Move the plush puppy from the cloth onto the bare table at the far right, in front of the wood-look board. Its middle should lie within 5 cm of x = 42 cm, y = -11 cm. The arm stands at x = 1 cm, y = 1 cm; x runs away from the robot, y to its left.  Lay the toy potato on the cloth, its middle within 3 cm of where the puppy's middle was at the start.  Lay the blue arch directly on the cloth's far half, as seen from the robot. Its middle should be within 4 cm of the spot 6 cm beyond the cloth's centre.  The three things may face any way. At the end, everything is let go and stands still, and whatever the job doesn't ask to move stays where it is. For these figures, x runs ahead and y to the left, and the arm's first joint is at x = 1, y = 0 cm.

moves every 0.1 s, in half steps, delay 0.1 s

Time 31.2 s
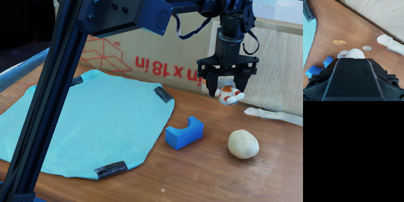C535 R532593388500600501400500493040

R504546498
R498548500
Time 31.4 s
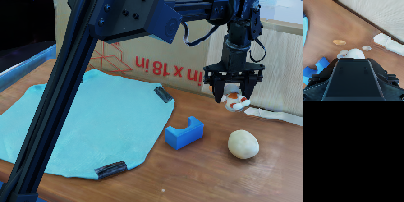C535 R533596388500600502400500493040

R498538500
R496534498
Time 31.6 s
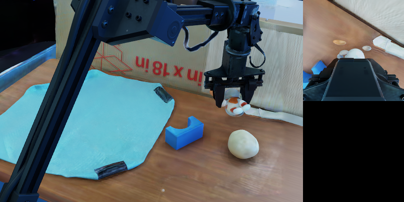C535 R533599388500600501400500493040

R496532498
R496528498
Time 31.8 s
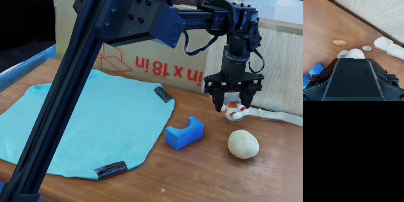C535 R533601388500600502400500493040

R496528500
R496526500
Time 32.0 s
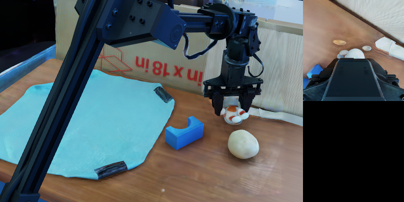C535 R533602388500600502400500493040

R496524498
R496526498
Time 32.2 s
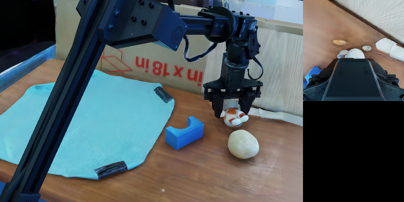C535 R533604388500600501400500493040

R496520500500500502517
R496516498498500502517
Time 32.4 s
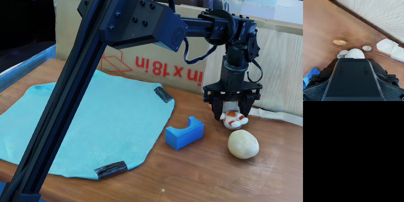C535 R533605388500600501400500493041

R496510498498500502515
R496510500
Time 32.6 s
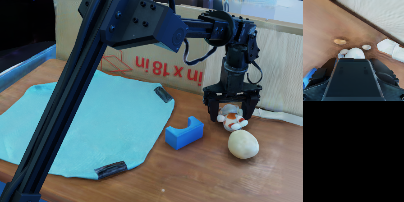C535 R533605388500600501400500493055

R496510500
R496510500
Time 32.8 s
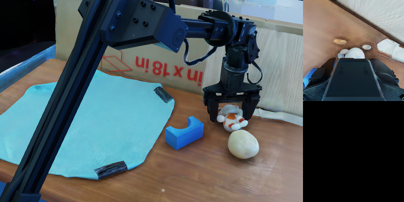C535 R533606388500600501400500493055

R498506500
R498506500
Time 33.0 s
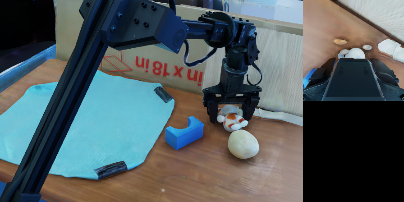C535 R533606388499600501400500493055

R498504500
hold
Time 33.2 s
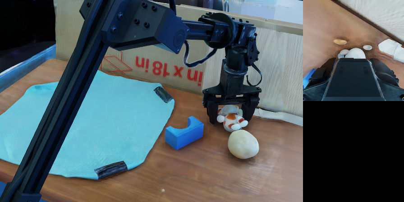C535 R533606388499600501400499493055

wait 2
R500470500
R500442500
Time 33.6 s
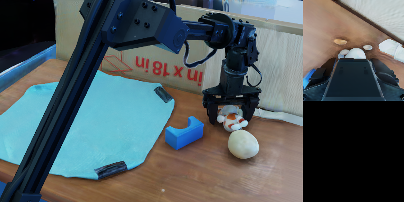C535 R533606388499600500400499493055

R504422484502496498500
R509412469504494496500
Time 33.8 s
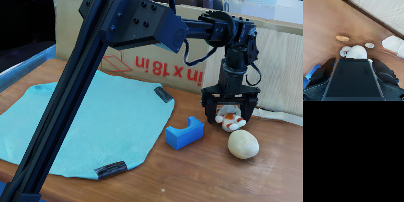C535 R532602387497600499400497491055

R513440449502496498500
R516474441502498498500
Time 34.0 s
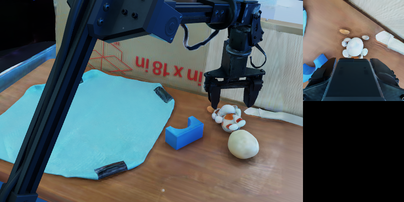C535 R533593383500600501401500488055

R512492445500498500500
R510492457
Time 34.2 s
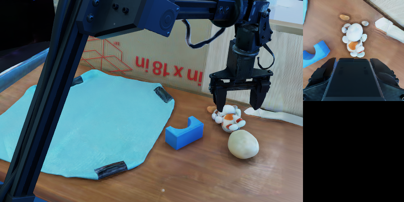C535 R534594377498600499401497488055

R506492477
R508496481502498498500
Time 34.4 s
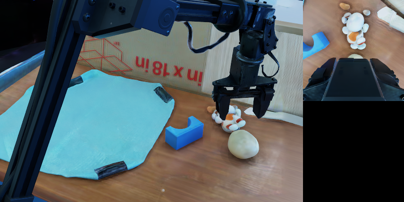C535 R535594374498600499401498488055

R506502482
R506502480
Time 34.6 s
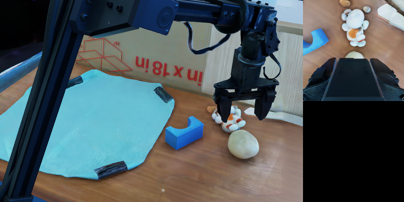C535 R535595373498600499401498486055

R506500482
R504500484502498498500
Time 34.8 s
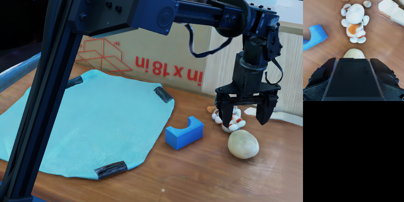C535 R535595371498600499401498486055

R503500486
R506500484
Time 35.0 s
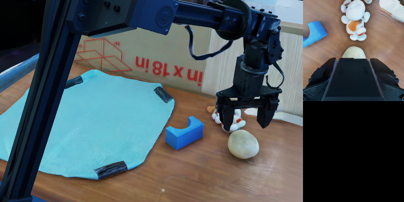C535 R535596370498600500401498485055

R505500488
R505496494
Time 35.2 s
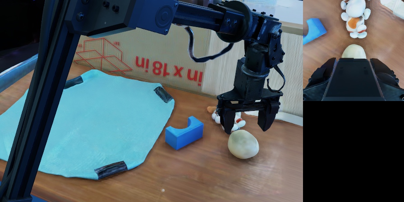C535 R536597369498600500401498485055

R502494498
R502494500
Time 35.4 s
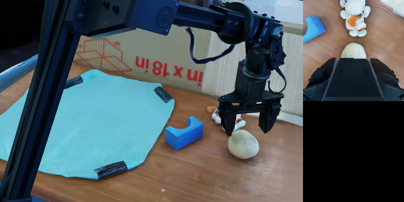C535 R536596369498600500401498485055

R502494500
R502494500
R500496498
hold
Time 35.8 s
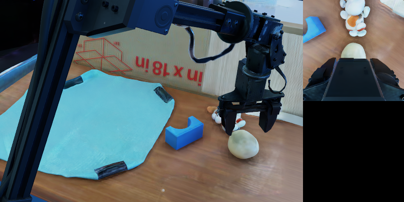C535 R536596369499600500401499485055

hold
hold
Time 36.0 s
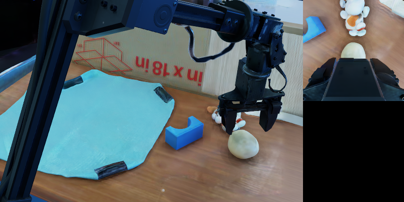C535 R536596369499600500401499485055

hold
R498522502500504500500
R496542504500506500500
R494552501
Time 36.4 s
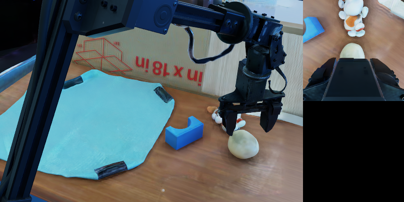C535 R536597369501600502401501486055

R494552499
R494544499
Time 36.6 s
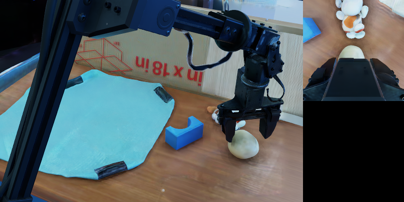C535 R536602369501600502401501486055

R496534502
R496520502498502502460
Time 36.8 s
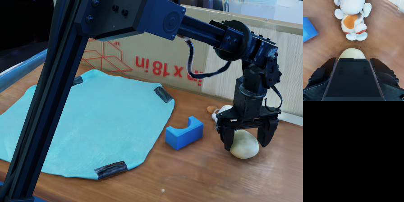C535 R536605369501600502401501487055

R496510502498502502460
R496504502500502502460
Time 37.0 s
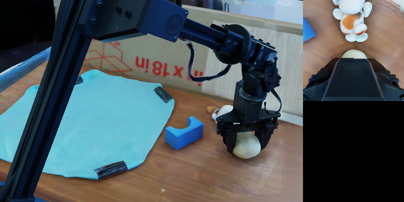C535 R536606369501600502401501487045

R496506502498502502460
R496504502498502502460
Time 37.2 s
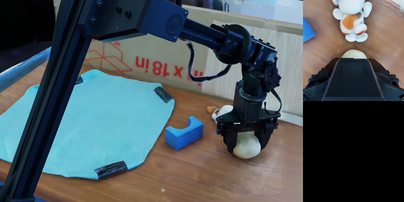C535 R536606369501600502401501487044

R496506502498500502460
R498480502
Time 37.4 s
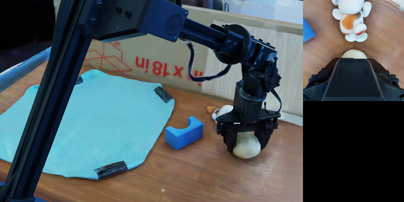C535 R536606369501600502401501488044

R498454500
R500434500
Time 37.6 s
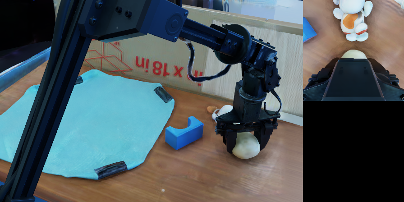C535 R535605368497600498401497488044

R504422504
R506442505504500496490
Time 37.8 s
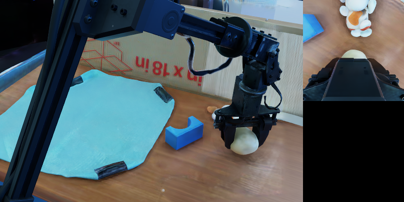C535 R535598368497600498401497488044

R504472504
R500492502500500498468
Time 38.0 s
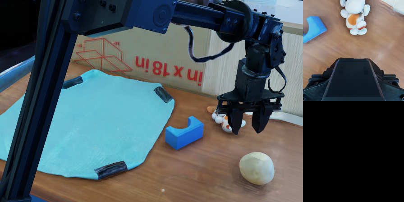C535 R535596368498600500401498487012

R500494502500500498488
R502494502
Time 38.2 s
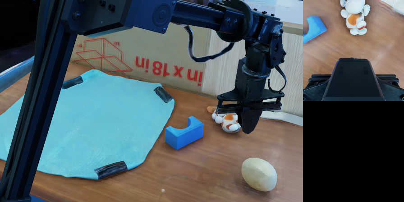C535 R535596368498600500401498488000

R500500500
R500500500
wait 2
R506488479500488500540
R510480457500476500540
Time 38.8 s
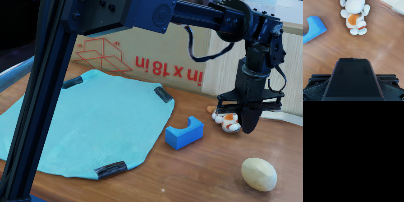C535 R535595368499600500401499484010

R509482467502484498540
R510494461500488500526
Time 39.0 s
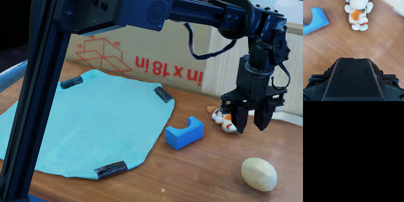C535 R537593364500600501402500478043

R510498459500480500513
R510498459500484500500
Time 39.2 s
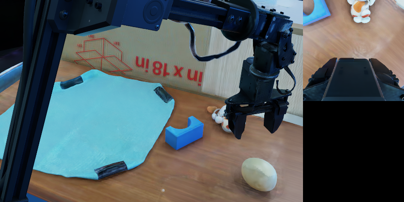C535 R537593361498600500405498470055

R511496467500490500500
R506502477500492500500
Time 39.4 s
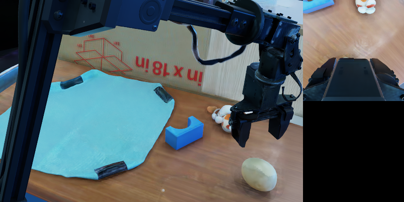C535 R538592358498600500406499466055

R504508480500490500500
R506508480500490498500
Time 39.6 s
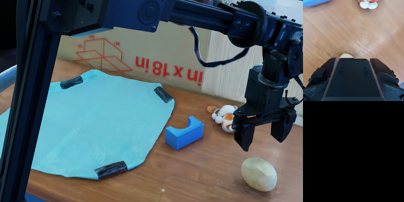C535 R538593356498600500407498463055

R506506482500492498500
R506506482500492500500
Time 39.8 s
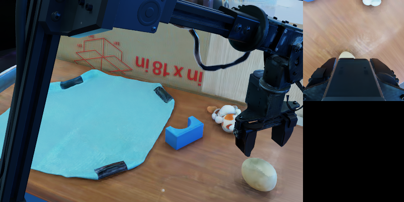C535 R538594355499600500408499461055

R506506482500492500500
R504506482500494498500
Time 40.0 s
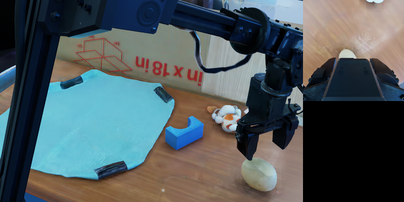C535 R539594354498600500409499458055

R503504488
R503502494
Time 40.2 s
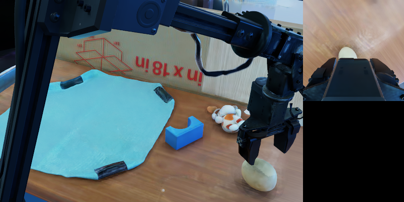C535 R539595353499600500410499457055

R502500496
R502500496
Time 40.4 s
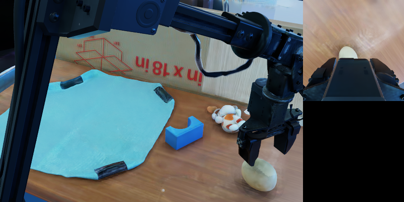C535 R539595353499600500410499457055

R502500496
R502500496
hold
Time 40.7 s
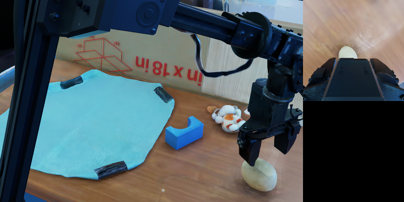C535 R539595353499600500410499457055

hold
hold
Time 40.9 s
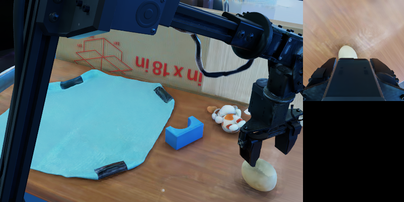C535 R539595352499600500410499457055

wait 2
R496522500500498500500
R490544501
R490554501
